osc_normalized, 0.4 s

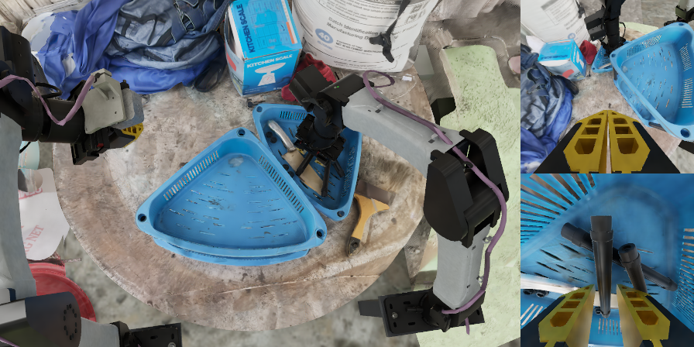R 360 -111 22, -3 3 -100, -66 -75 0, 28. L 336 222 275, 16 -73 -67, -99 -12 -12, 0. Camera 62 100 830, 31 -10 -95, -12 -99 7

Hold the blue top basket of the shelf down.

[0.006, 0.002, 0.154, -0.006, -0.051, 0.035, 1.00, 0.000, 0.000, 0.000, 0.000, 0.000, 0.000, 1.00]
